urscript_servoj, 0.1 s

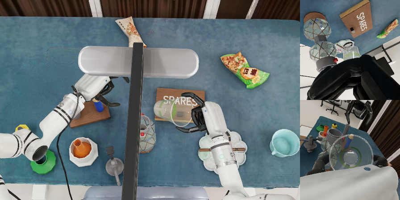R joints 27 -91 16 -101 -73 75 -1, 419 -114 213, 28 92 -29, 91 -15 38, 93, tips -2 78 138, -10 159 145, -18 70 92, -34 75 80, -51 77 69. L joints -66 -70 3 -91 65 61 -18, 472 70 244, -8 -77 -63, 85 -38 36, 68, tips 1 85 132, 16 144 147, 20 69 88, 37 74 78, 53 77 69. Camera 7 -18 1209, 42 0 -91, 0 -100 0
servoj([0.4693, -1.5940, 0.2799, -1.7572, -1.2790, 1.3065, -0.0156]) # right
rq_move(30) # right
set_thumb([-0.002, 0.078, 0.138]) # right
set_index([-0.010, 0.159, 0.145]) # right
set_middle([-0.018, 0.070, 0.092]) # right
set_ring([-0.034, 0.075, 0.080]) # right
set_little([-0.051, 0.077, 0.069]) # right
servoj([-1.1558, -1.2206, 0.0495, -1.5847, 1.1330, 1.0725, -0.3111]) # left
rq_move(87) # left
set_thumb([0.001, 0.085, 0.132]) # left
set_index([0.016, 0.144, 0.147]) # left
set_middle([0.020, 0.069, 0.088]) # left
set_ring([0.037, 0.074, 0.078]) # left
set_little([0.053, 0.077, 0.069]) # left

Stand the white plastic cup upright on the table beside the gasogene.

servoj([0.5065, -1.5345, 0.2734, -1.8797, -1.1065, 1.2768, -0.2130]) # right
rq_move(77) # right
set_thumb([-0.002, 0.077, 0.138]) # right
servoj([-1.2067, -1.1742, 0.0652, -1.6806, 0.9556, 1.0262, -0.0949]) # left
rq_move(110) # left
set_thumb([0.001, 0.087, 0.130]) # left
set_index([0.016, 0.142, 0.147]) # left
